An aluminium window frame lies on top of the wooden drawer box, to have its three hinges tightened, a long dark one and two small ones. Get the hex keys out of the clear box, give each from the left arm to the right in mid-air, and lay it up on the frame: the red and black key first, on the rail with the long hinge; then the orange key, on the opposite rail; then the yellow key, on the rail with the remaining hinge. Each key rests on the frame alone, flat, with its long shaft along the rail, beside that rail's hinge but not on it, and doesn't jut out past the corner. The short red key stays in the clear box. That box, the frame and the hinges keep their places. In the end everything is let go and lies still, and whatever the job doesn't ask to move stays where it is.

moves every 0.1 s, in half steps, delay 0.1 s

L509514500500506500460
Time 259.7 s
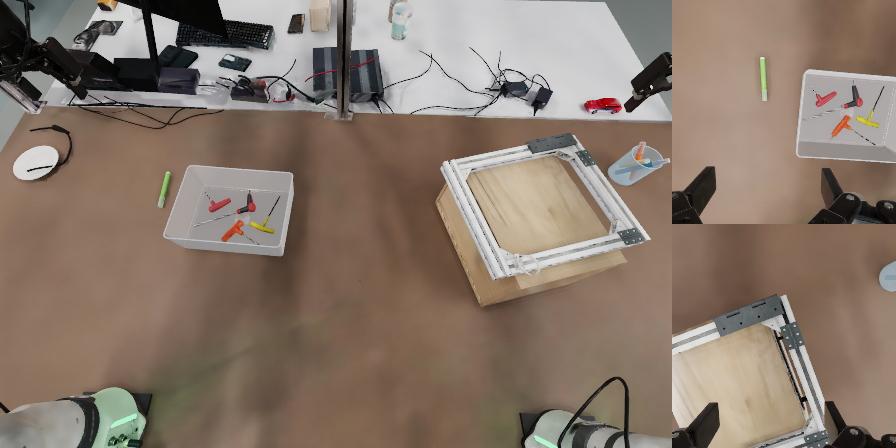C565 R648611358501600500599499490087e631552240 L370609368504600495600496499088e365551252

L519528498500510500460
L539560497502524501460
L559588498504536502464
L577618494504550502480
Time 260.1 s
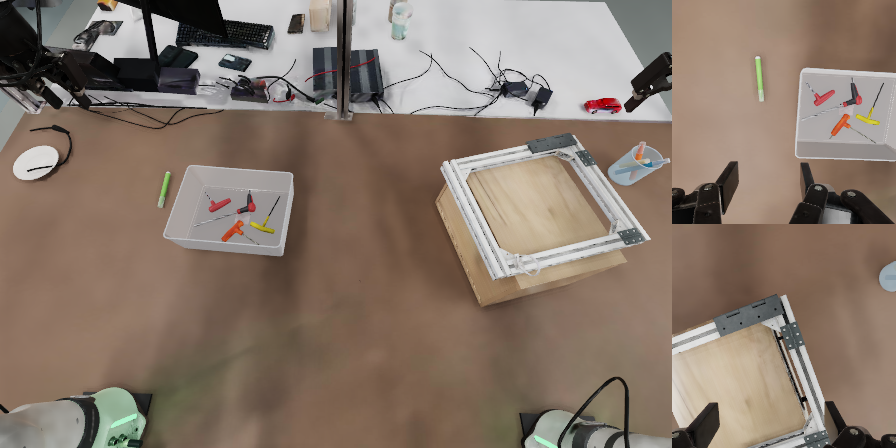C565 R648611358501600500599499490087e631552240 L373614368504600495600495494051e365551252

L587638488503558504488
L590646485504562504500
L589650487504562504500
L587648488504564504500
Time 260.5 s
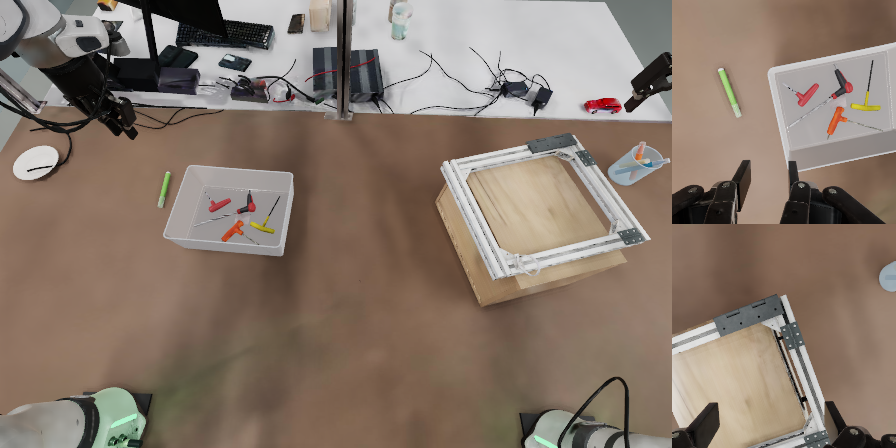C565 R648611358501600500599499490087e631552240 L388635367503600495594495467035e368552252

L586646490504564504500
L584646493507564504500
L586646494507564504500
L585646496505564503500
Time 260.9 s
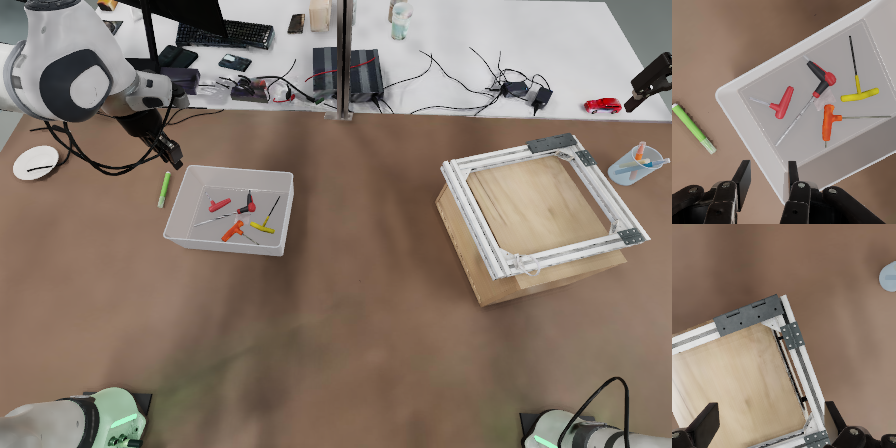C565 R648611358501600500599499490087e631552240 L403658365502600496580496440035e372554257

L587646497505566503500
L586648499505566503500
L587650501506564501500
L578640501504558500500
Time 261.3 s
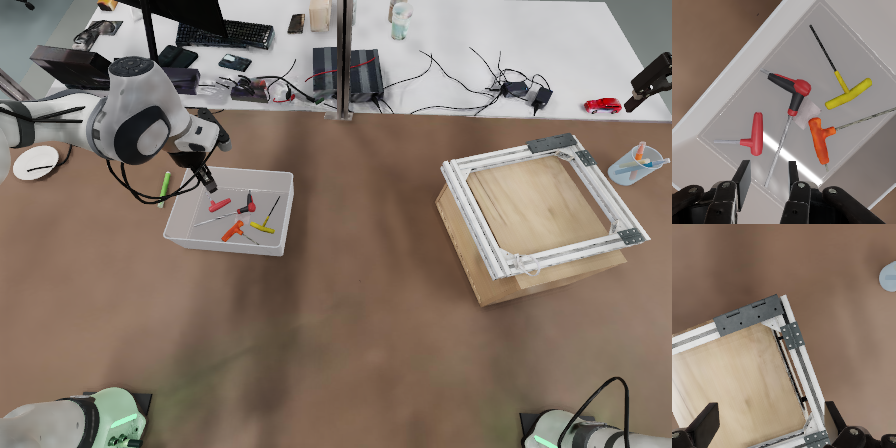C565 R648611358501600500599499490087e631552240 L417681363500600498557498418035e377559266

L568630503504552500500
L541600507504538502500
L521574513504524502500
L507538517504514502500
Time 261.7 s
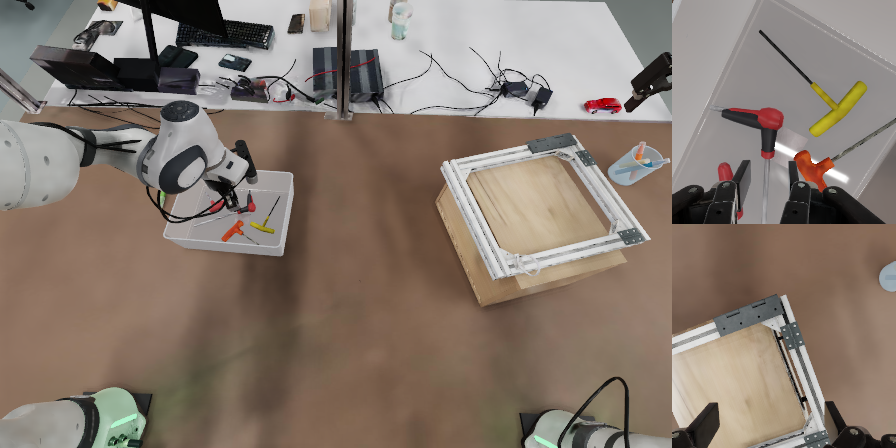C565 R648611358501600500599499490087e631552240 L426701361500600498538498407035e381567275

L502512519504508502500
L499496520504508502500
L500492518504506502500
L499492515504506502500
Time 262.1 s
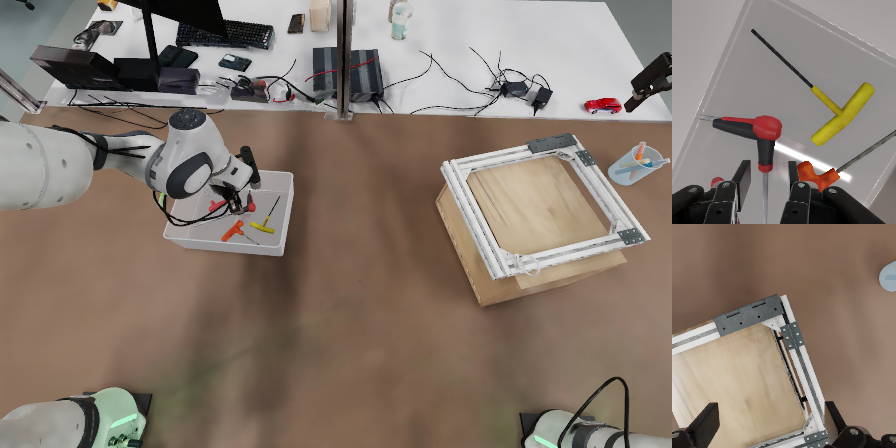C565 R648611358501600500599499490087e631552240 L427705362500600498536498407035e382569277

L498494513504506502500
L497496510
L498498508
L498500504
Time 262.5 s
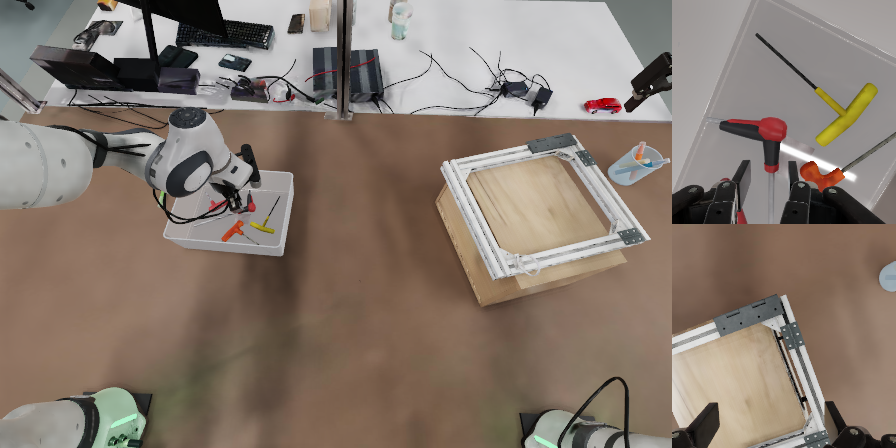C565 R648611358501600500599499490087e631552240 L427704363500600500534500406035e382569277

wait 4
L499514497
L498526495
L498542495
L498554495
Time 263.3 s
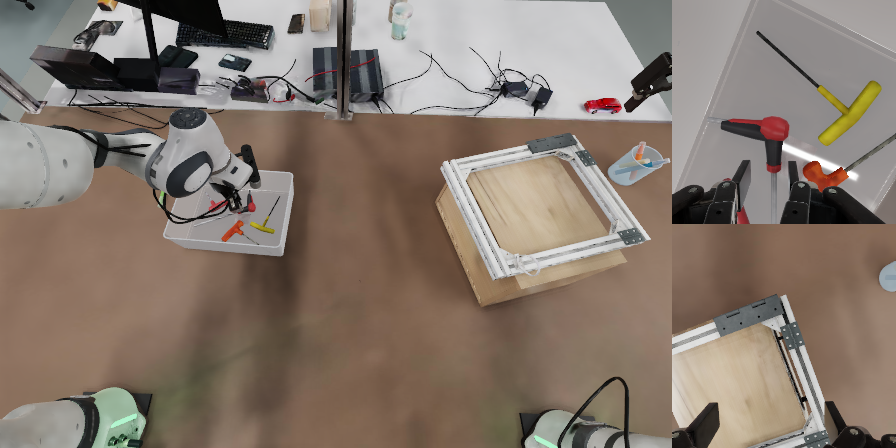C565 R648611358501600500599499490087e631552240 L427706363500600500533500406035e382570278

L503550495
L506542496
L507524499
L506510501
